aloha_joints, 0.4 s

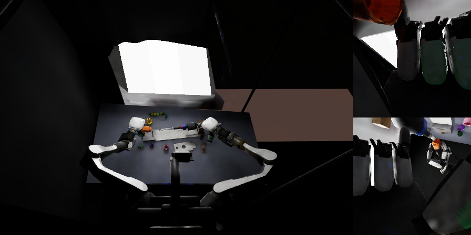R joints -36 -48 62 -25 27 -33, 448 -171 120, -11 56 -82, -86 -47 -21, 91, tips 25 133 70, 28 15 79, 19 75 5, 35 73 -7, 50 72 -24. L joints 51 -49 61 149 46 -108, 492 242 96, 25 -66 -71, 94 -1 34, 44, tips 38 -113 67, 38 -44 70, 19 -76 8, 34 -74 -5, 46 -74 -24. Camera -182 24 1294, 54 -1 -84, 0 -100 1
[0.886, -0.863, 1.067, 2.600, 0.802, -1.881, 0.46, 0.038, -0.113, 0.067, 0.038, -0.044, 0.070, 0.019, -0.076, 0.008, 0.034, -0.074, -0.005, 0.046, -0.074, -0.024, -0.628, -0.839, 1.080, -0.439, 0.469, -0.568, 0.96, 0.025, 0.133, 0.070, 0.028, 0.015, 0.079, 0.019, 0.075, 0.005, 0.035, 0.073, -0.007, 0.050, 0.072, -0.024]

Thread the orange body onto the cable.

[0.956, -0.900, 1.055, 2.595, 0.936, -2.010, 0.00, 0.038, -0.113, 0.067, 0.038, -0.044, 0.070, 0.019, -0.076, 0.008, 0.034, -0.074, -0.005, 0.046, -0.074, -0.024, -0.628, -0.839, 1.080, -0.439, 0.469, -0.568, 1.00, 0.025, 0.133, 0.071, 0.028, 0.016, 0.079, 0.019, 0.075, 0.005, 0.035, 0.073, -0.007, 0.050, 0.072, -0.024]
